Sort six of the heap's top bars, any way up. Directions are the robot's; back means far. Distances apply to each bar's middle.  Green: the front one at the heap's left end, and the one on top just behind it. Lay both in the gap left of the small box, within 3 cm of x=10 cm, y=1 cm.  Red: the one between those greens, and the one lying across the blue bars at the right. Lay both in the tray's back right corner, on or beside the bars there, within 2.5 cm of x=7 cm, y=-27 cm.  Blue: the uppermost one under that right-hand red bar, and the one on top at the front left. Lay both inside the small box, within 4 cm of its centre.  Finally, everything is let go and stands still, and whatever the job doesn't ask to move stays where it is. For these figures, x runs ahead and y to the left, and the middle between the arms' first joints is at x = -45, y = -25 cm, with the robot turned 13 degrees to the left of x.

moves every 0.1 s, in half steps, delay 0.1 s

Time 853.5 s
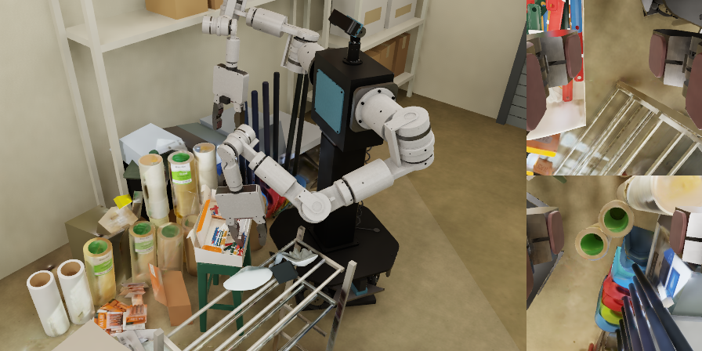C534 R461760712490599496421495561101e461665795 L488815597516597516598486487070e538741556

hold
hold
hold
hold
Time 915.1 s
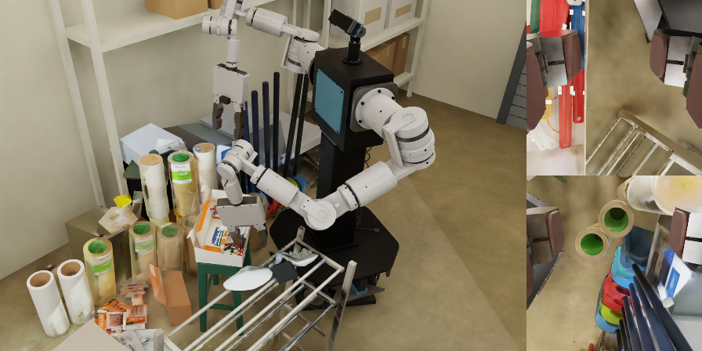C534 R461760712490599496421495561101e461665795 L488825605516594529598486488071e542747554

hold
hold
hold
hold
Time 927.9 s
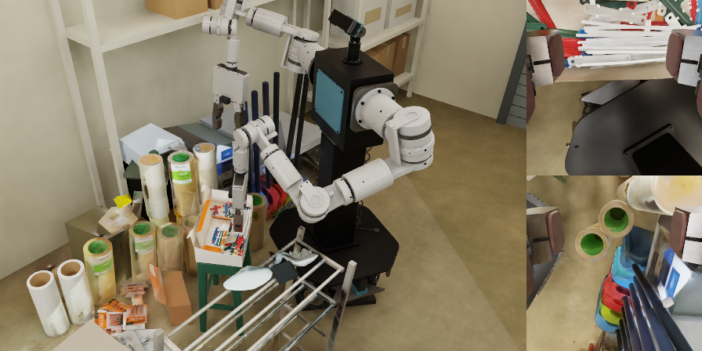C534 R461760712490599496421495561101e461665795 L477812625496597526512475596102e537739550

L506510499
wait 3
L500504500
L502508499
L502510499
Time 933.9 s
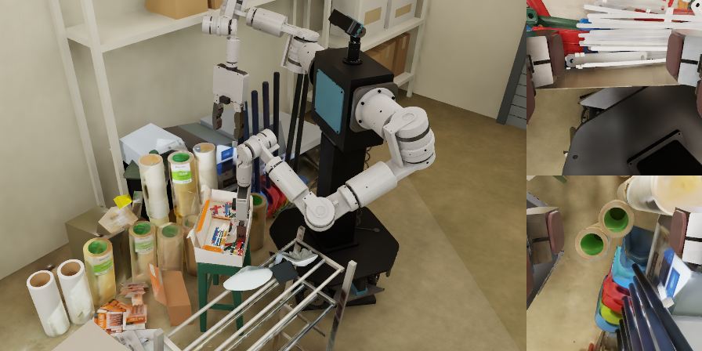C534 R461760712490599496421495561101e461665795 L479822625495596527512474596102e543747551

L501500506
L501500506
L500500504
L502500504
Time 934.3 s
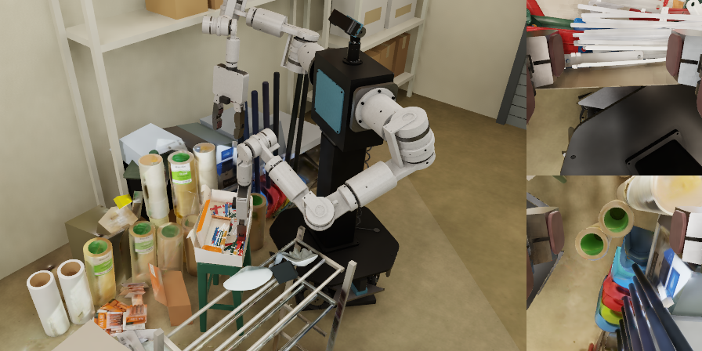C534 R461760712490599496421495561101e461665795 L479822626496596527512474596102e543747552

L502500504
L500500504
L500498504
L501498506e501506513
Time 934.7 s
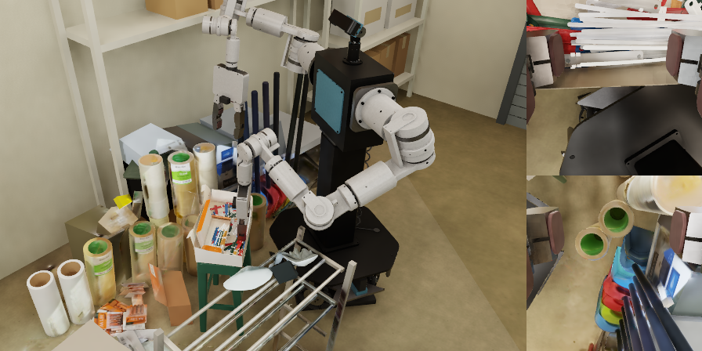C534 R461760712490599496421495561101e461665795 L479822627496596527512474596102e543747552

L503500505e501506513
L503500507
L500500504
L500500504
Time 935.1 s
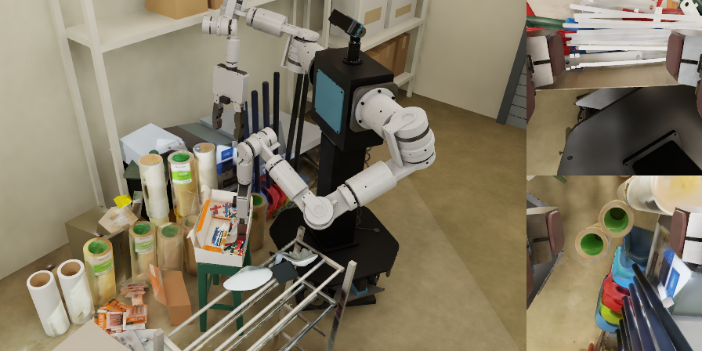C534 R461760712490599496421495561101e461665795 L479822628495596527512474596102e543748554

L502500504
L502500504500498500500
L500500504
L501500506500496500500
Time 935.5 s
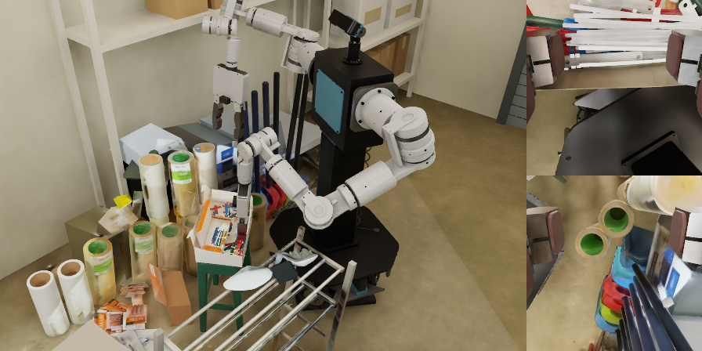C534 R461760712490599496421495561101e461665795 L479822629495596527512474596102e543748554

L500498504
L500498504
L498500505
L499500507500496500500
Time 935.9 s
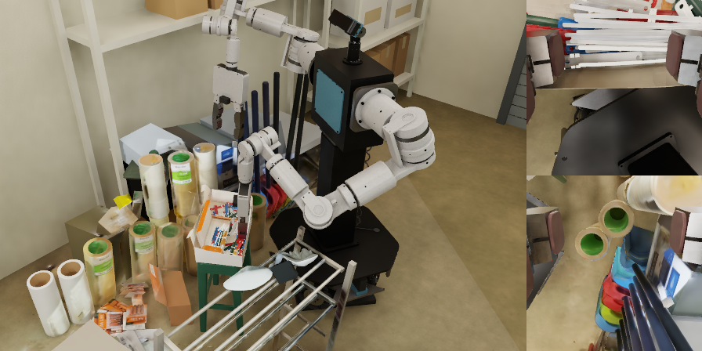C534 R461760712490599496421495561101e461665795 L479822630495596527510474596102e543748555

L500498504
L500498504
hold
L500500504500498500500
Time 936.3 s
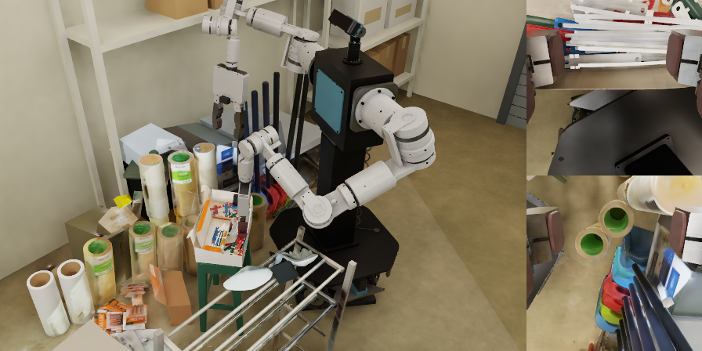C534 R461760712490599496421495561101e461665795 L479821631494596527509474596102e543749556

L500500504
L500498504500496500500
L500498504
L498500505
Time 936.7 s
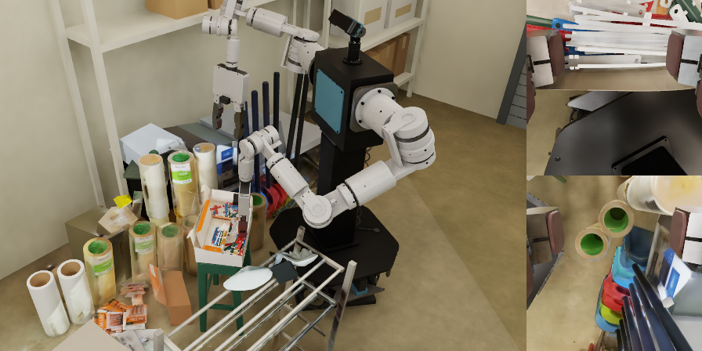C534 R461760712490599496421495561101e461665795 L479821632494596526507474596102e543749557

L498500505500496500500
L500500504
L500500504
L500498504499498498500
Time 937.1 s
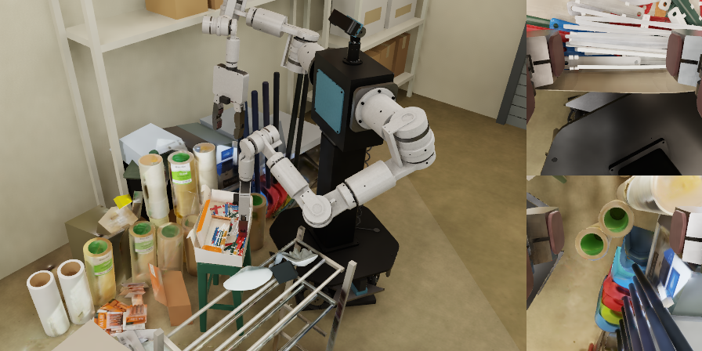C534 R461760712490599496421495561101e461665795 L479821632493596526505474597102e543749557

L500498504
L500500504500496500500
L500500504
L500500504
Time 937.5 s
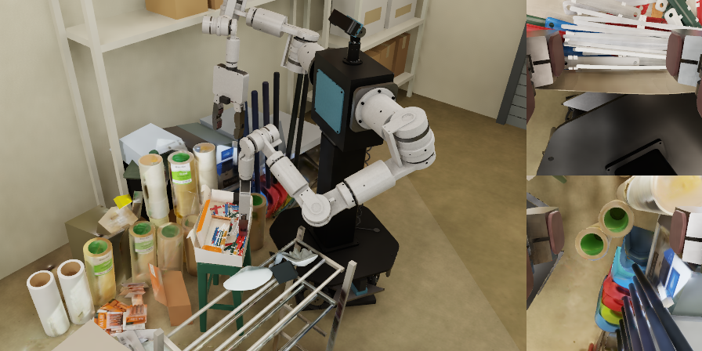C534 R461760712490599496421495561101e461665795 L479821633493596526503475597102e543749559

L498500505500498500500
L498498505500496500500
L500498504
L500500504502498499500
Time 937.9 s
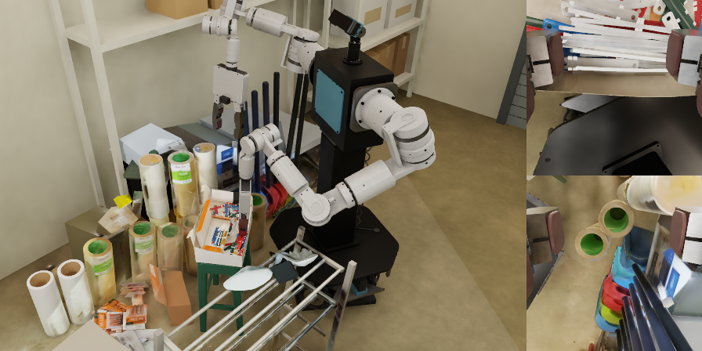C534 R461760712490599496421495561101e461665795 L478821634493596525501475597102e543749559

L500500504502496499500
L500500500500500500500
L500500500500500500500
hold
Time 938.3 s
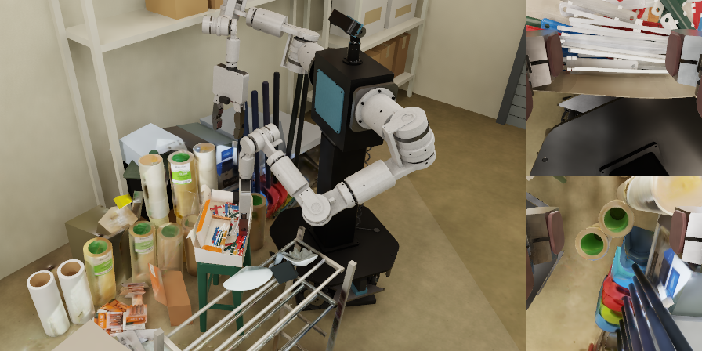C534 R461760712490599496421495561101e461665795 L478821634493596526500474597102e543749559

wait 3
L500486504499500503500
L499474507498500505500
L501480515499502507500
L502492519499502507500
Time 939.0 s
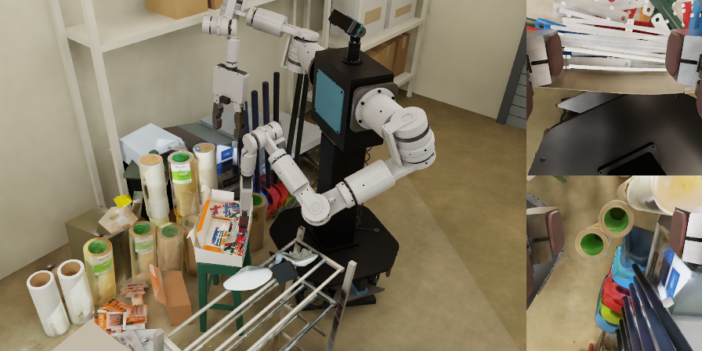C534 R461760712490599496421495561101e461665795 L478818636490596526501474597102e543749560

L504496518496502506500
L505498515498502505500
L503498516498502505500
L502500514
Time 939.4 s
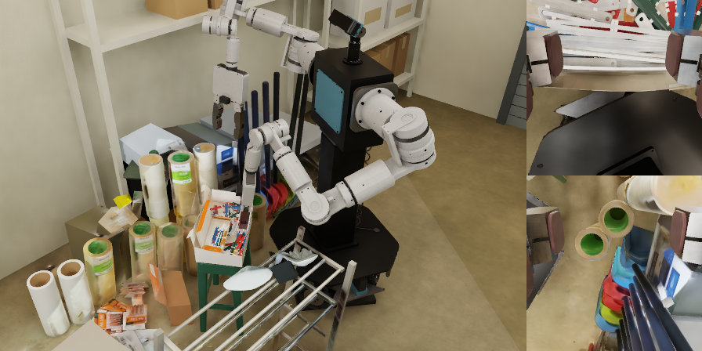C534 R461760712490599496421495561101e461665795 L479817639486596524504476597102e543750562

L502500514500500504500
L501498513500502504500
L502500510499502503500
L502500508499500503500
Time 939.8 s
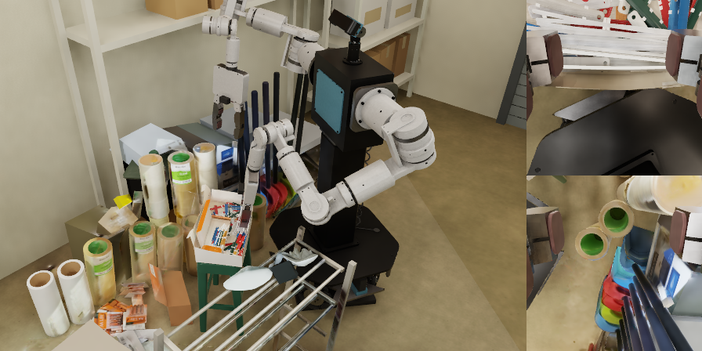C534 R461760712490599496421495561101e461665795 L479817642484596523505477597102e544751563

L501500506
L501500506499500503500
L501500506
L503500507
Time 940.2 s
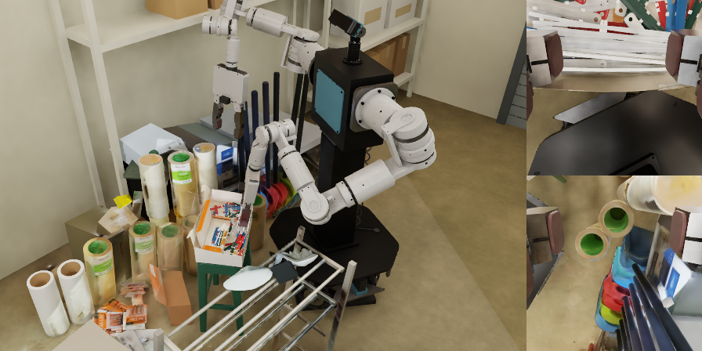C534 R461760712490599496421495561101e461665795 L479817643482596523506478597102e544751564

L501498506499500503500
L501500506
L503500505
L502500504
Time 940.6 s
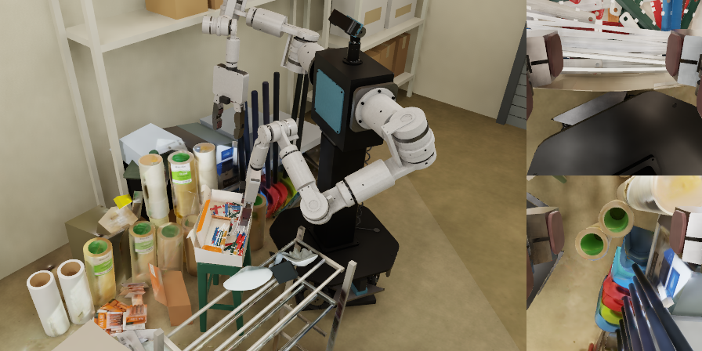C534 R461760712490599496421495561101e461665795 L479817644481596522506479597102e544751565

L500500504501502502500e505508511
L501500506e506508513
L503500507
L503500505498500501500
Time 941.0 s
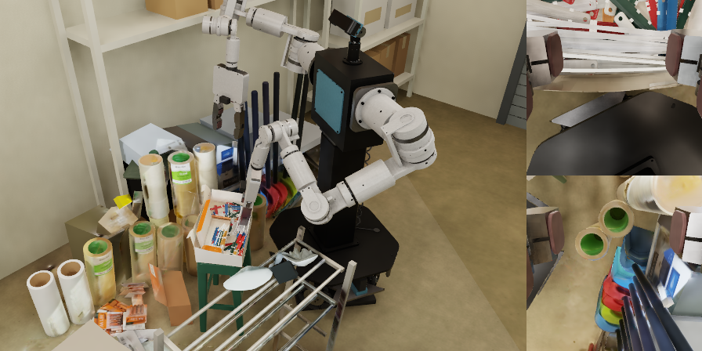C534 R461760712490599496421495561101e461665795 L479817646480595523508478597102e545753566

L500498504
L501498506
L500500504501500502500
hold
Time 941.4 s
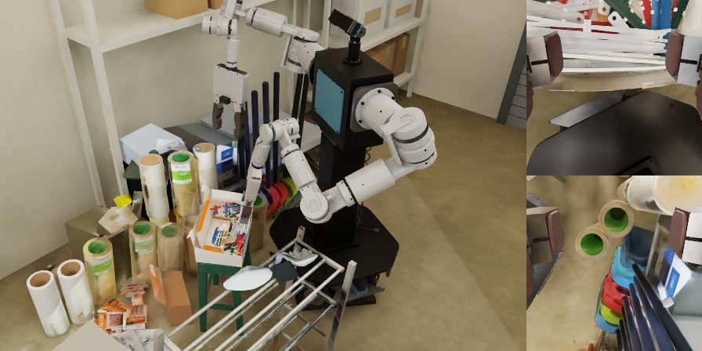C534 R461760712490599496421495561101e461665795 L479817647479595522508479597102e545752567

hold
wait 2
L500502500
L501506497
L500506500
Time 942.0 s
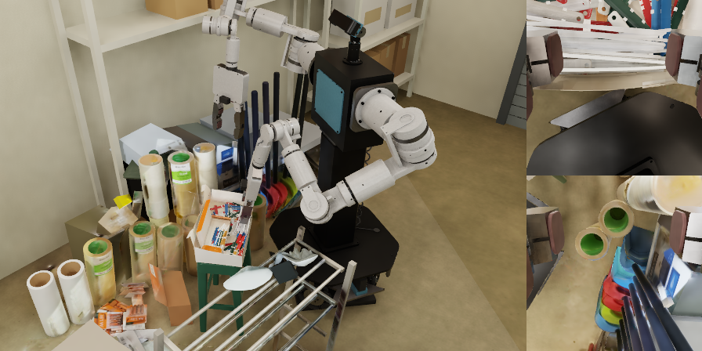C534 R461760712490599496421495561101e461665795 L480817647479595522508479597102e545753567

L499508498
L499508498
L499508498
L500506500
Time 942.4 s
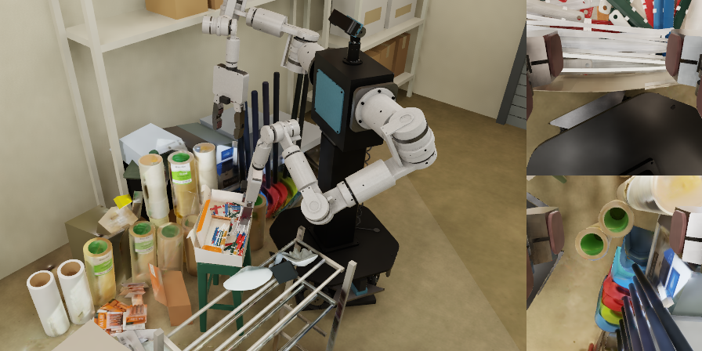C534 R461760712490599496421495561101e461665795 L480819647479595523508479597102e546754567

L500506500e507508510
L500508500e508510512
L502510499
L500506500
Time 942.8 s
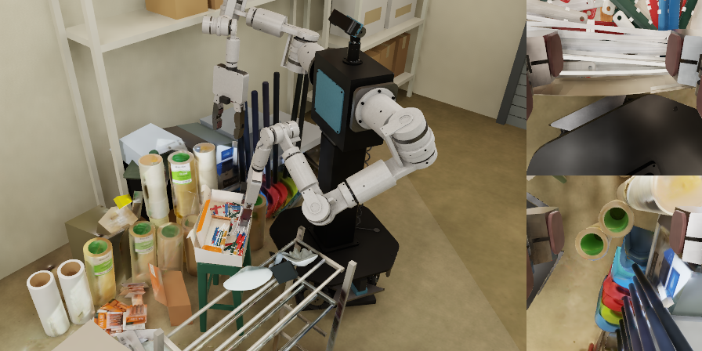C534 R461760712490599496421495561101e461665795 L479820647479595522508479597102e547755567

hold
hold
L502500499
hold
hold
hold
hold
hold
L500500500
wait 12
L497500499
L496500500
L496500500
L495500498
L495500498
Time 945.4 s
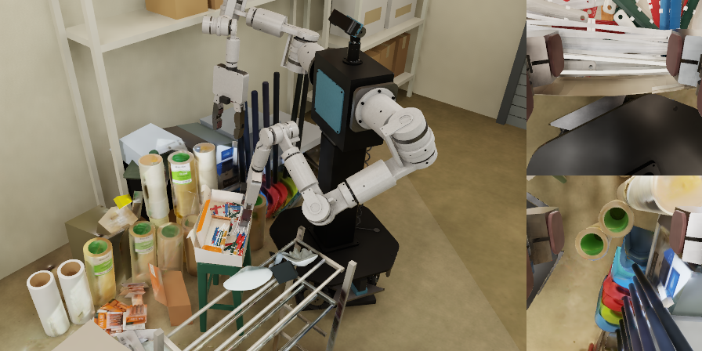C534 R461760712490599496421495561101e461665795 L479820646479595522508479597102e547755567

L495500498
L495500498
L496498500
L496498500
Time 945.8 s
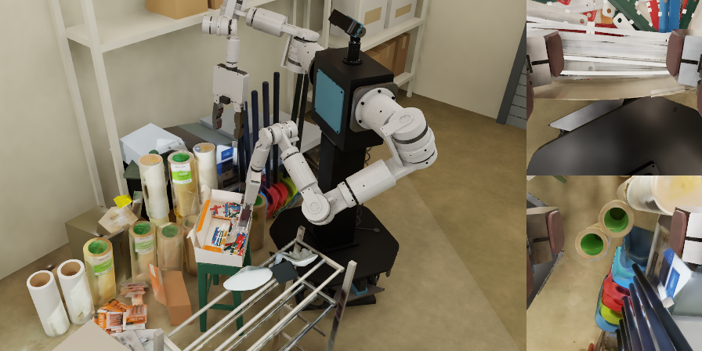C534 R461760712490599496421495561101e461665795 L478820647479595523508479597102e547754567

L496500500
L495500498
L495500498
hold
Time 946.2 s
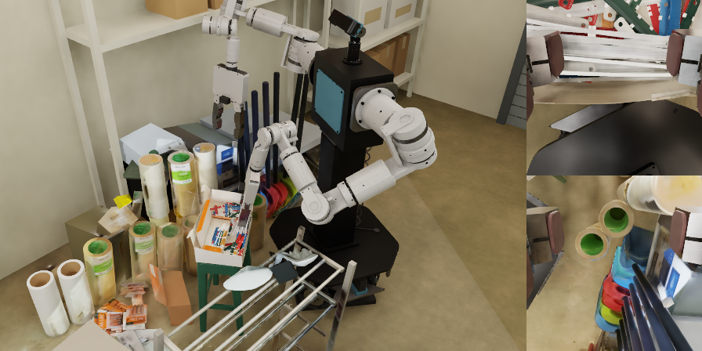C534 R461760712490599496421495561101e461665795 L477820646479595523508479597102e546754567

L497500499
L496500500
hold
hold
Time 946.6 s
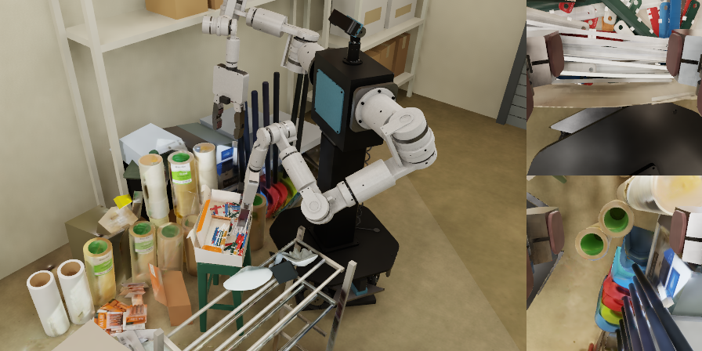C534 R461760712490599496421495561101e461665795 L477820646479595523508479597102e546754568

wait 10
L497500499
L496500500
L493500499
L493500499
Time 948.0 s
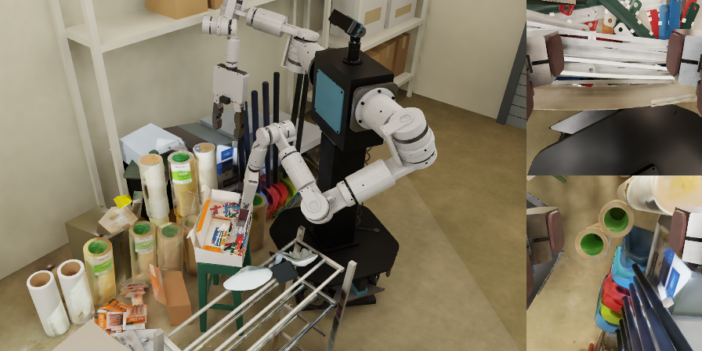C534 R461760712490599496421495561101e461665795 L476820646479595523508479597102e546753568

L497494499
L499490498
L498474496
L497458493
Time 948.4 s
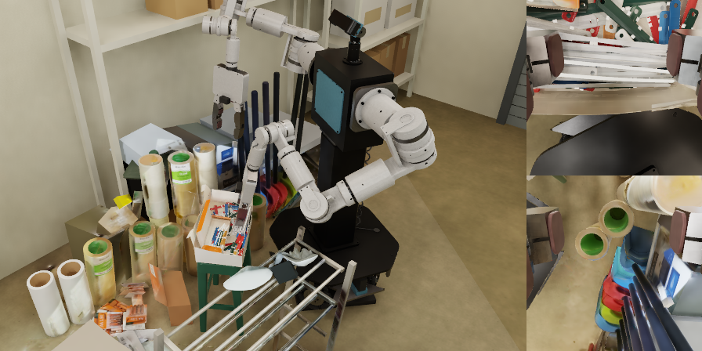C534 R461760712490599496421495561101e461665795 L475819646479595522508479597102e544752568

L494434487496512502500
L493418481492524502500
L488410470492528502500
L488410461493530503500
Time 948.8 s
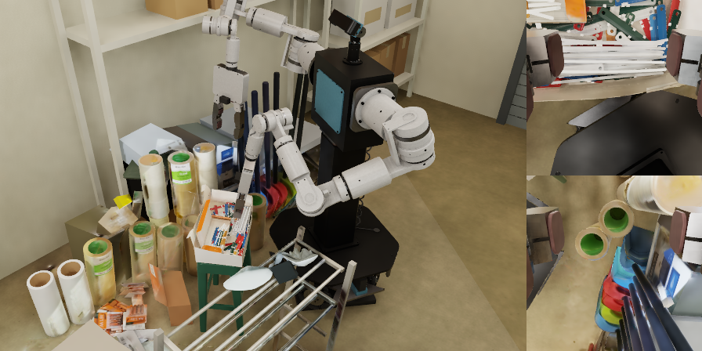C534 R461760712490599496421495561101e461665795 L475805642481596521520482596102e538744567

L491448476495518503500e473454475
L494484492e489480485
hold
hold
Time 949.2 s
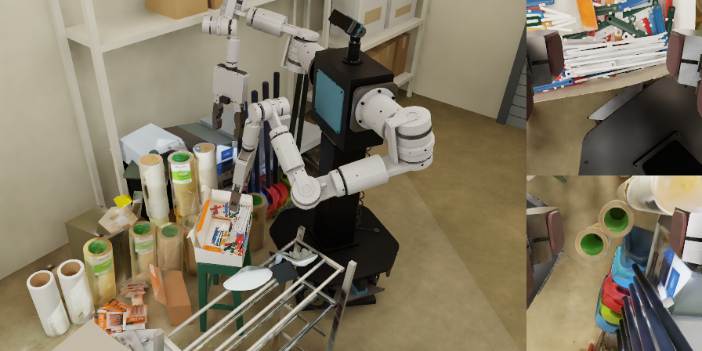C534 R461760712490599496421495561101e461665795 L474796639483596520531486594102e533736564

hold
Le502502499
L500502496498504501500e501500497
L500504491497510499500e499498494
L499504485497516499500e497494495
L498504481496520500500e497492493
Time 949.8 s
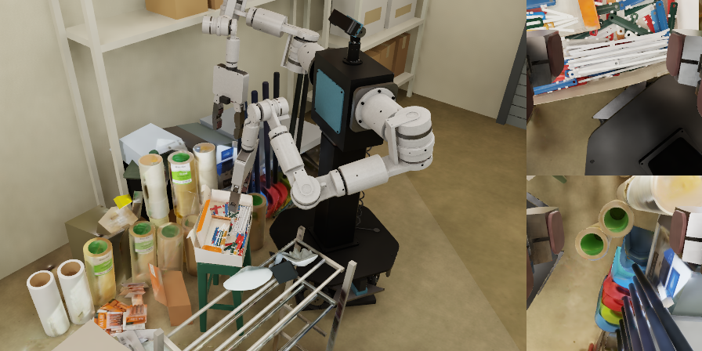C534 R461760712490599496421495561101e461665795 L474796637484597520536487593102e533735564

L498506477493524499500e494488492
L499506474493528499500e494486492
L497506470495530498500e493486490
L496504469495532498500e492484488
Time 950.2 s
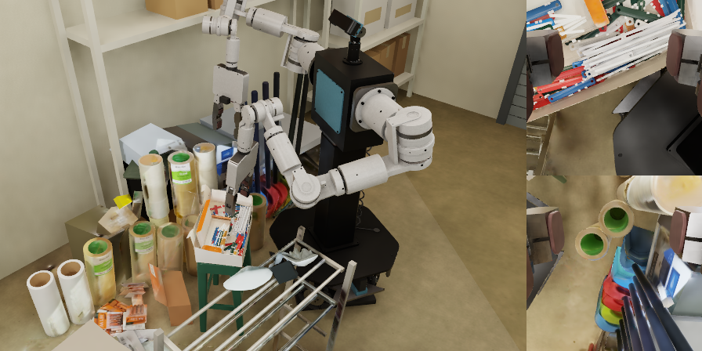C534 R461760712490599496421495561101e461665795 L473797633488597519553490584102e532733562

L497504466495534498500e492482488
L499502465496536497500e492480488
L499500465498538496500e492478488
L497498466498538496500e490478489
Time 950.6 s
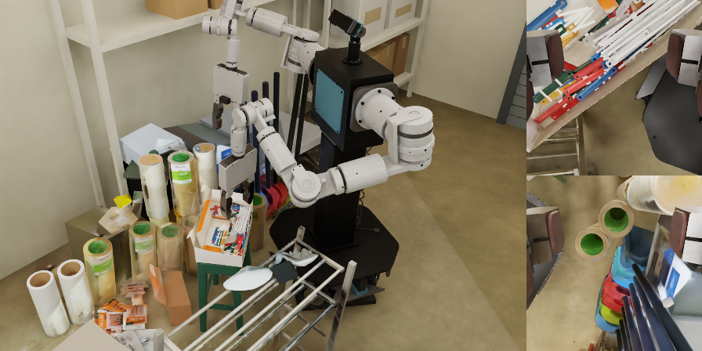C534 R461760712490599496421495561101e461665795 L473798626495598518574491567102e530730559

L498498468499538498500e490476489
L498496468501538497500e491478486
L498494468501538497500e492478488
L499490470502538499500e492478488
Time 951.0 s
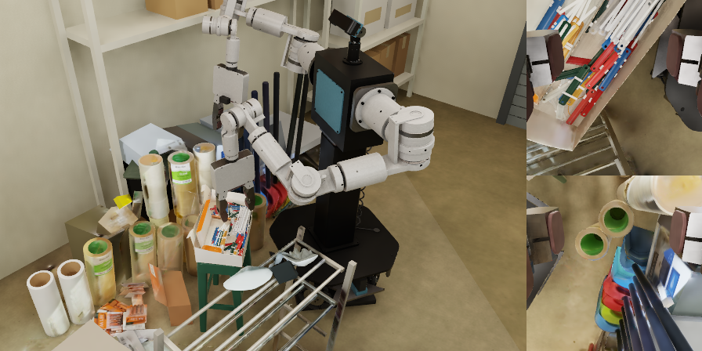C534 R461760712490599496421495561101e461665795 L473798620502598519590490542102e529725557

L498490472504536500500e496480486
L499490474506534499500e496482486
L500490476506532499500e495482489
L499490478506530499500e496482491
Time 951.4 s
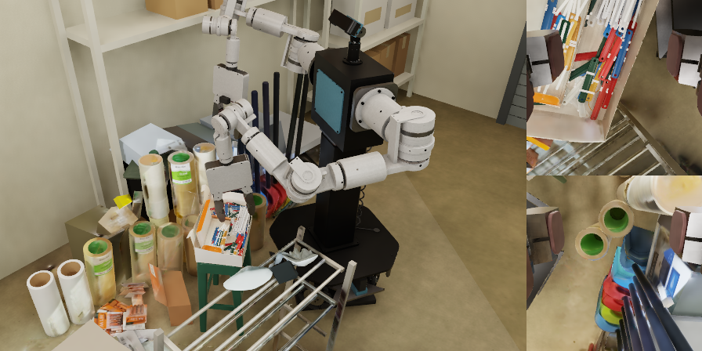C534 R461760712490599496421495561101e461665795 L473796614507597521598489515102e527721554

L498490481504526500500e497484493
L497490484505522502500e497486493
L499490487505520502500e498490492
L499492489504514500500e497490495
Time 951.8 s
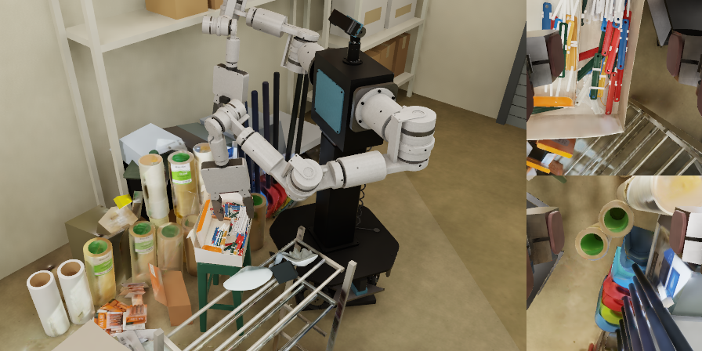C534 R461760712490599496421495561101e461665795 L473794611511597523599490495102e527718553

L498494492503510501500e498492496
L499496494503506501500e499496498
Le500498500
hold
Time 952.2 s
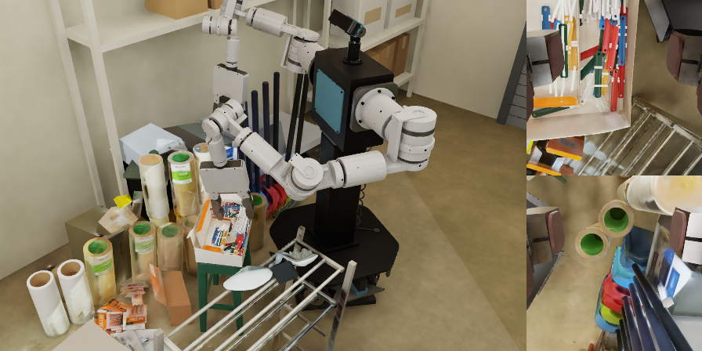C534 R461760712490599496421495561101e461665795 L472793609512596525599491488102e526717552

hold
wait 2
L507536486502500499500e512526483
L526612452511500499500e550584441
L557672423514498498500e590626409
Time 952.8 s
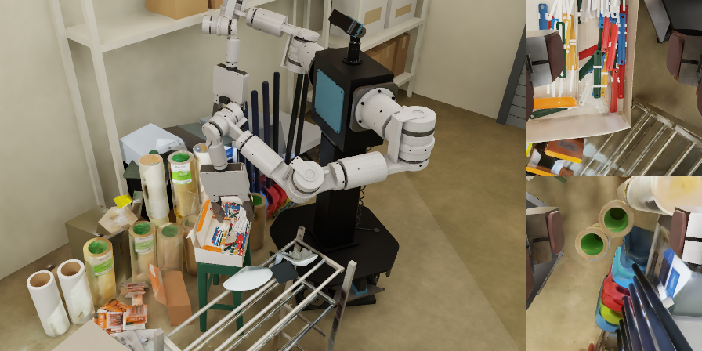C534 R461760712490599496421495561101e461665795 L473798607512596527599491487102e529721549

L564650430511496495500e586604424
L538572464505498496500e544548466
L510514493
hold
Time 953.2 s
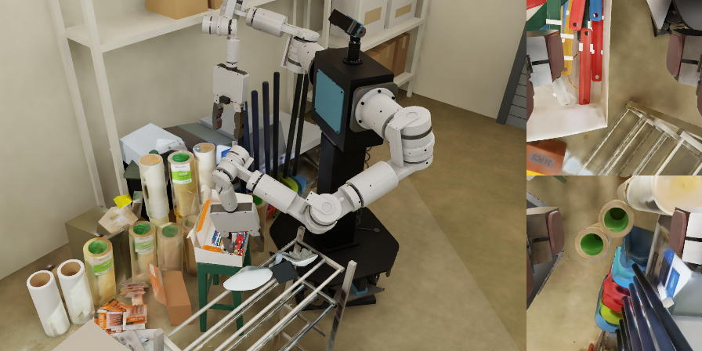C534 R461760712490599496421495561101e461665795 L483821595514594532599489489102e541737537

hold
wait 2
L498504501
L499508503
L499508503
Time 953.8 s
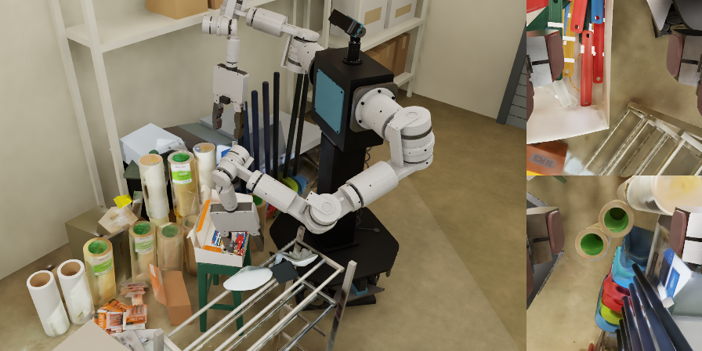C534 R461760712490599496421495561101e461665795 L482821596513594533599490489102e541737537

L499508503
L501508502
L501508502
L500508500
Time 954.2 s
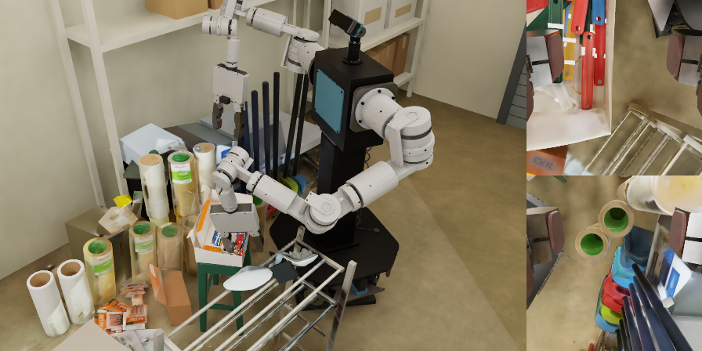C534 R461760712490599496421495561101e461665795 L482823596513594533599490489102e541738538

L500508500
L501506502e504512509
L501504502e504510509
L502502504
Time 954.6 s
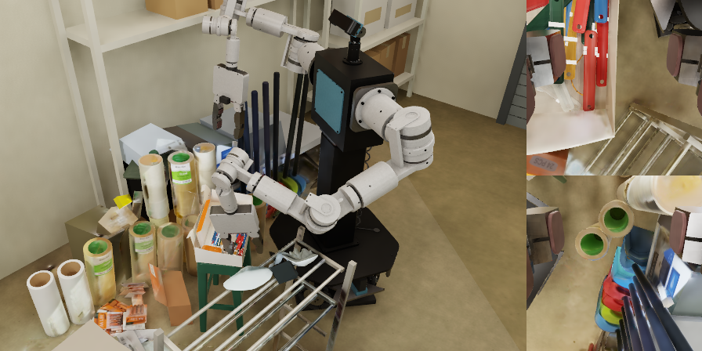C534 R461760712490599496421495561101e461665795 L482824596513594532599490489101e542739539

hold
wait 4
L501500497500496500500
L503498496500494500500
L506498499500494500500
